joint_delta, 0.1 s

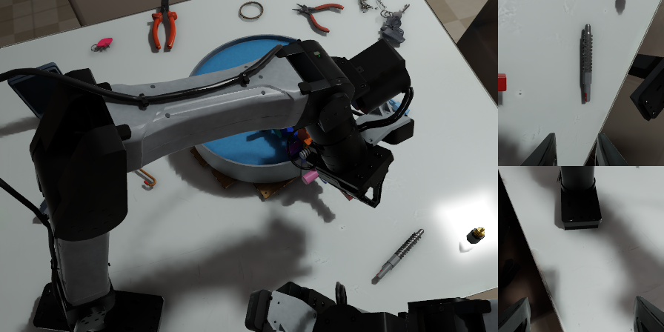R joints 96 66 26 6 9 5, -13 39 129, 6 83 -55, 100 -6 1, 68. L joints -55 111 94 -57 23 -20, 190 -90 142, -19 -42 -89, -58 -68 45, 27. Camera -88 -1 737, 46 12 -88, 13 -99 -7

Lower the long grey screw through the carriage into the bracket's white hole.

R500500500500500500499 L465590576472487477501
